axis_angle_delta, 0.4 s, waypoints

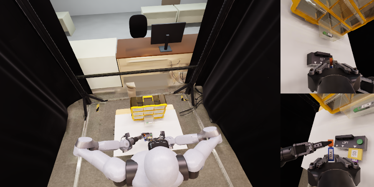R 326 16 96, 35 68 -64, 20 -73 -66, 19. L 368 29 103, 44 -68 -58, -10 -68 72, 9. Camera -80 74 1383, 63 -3 -78, -9 -100 -3

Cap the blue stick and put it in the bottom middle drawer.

right position: 1.0 0.1 0.2; rotation: 0.26 -0.32 -0.91 0.1; gripper: 0.6
left position: 0.0 0.0 0.0; rotation: 0.51 0.47 -0.72 0.1; gripper: 0.0
